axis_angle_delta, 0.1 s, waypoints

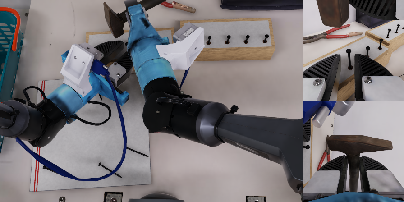R 396 90 166, 93 30 -22, 20 9 98, 20. L 369 119 68, 78 -57 -26, -59 -81 -1, 19. Camera 1 -1 708, 37 8 -93, 4 -100 -7

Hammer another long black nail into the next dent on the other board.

right position: 0.0 0.0 0.1; rotation: 0.40 0.26 0.88 0.3; gripper: 0.0
left position: -1.3 0.5 -0.1; rotation: 0.47 0.78 -0.40 1.0; gripper: 2.0
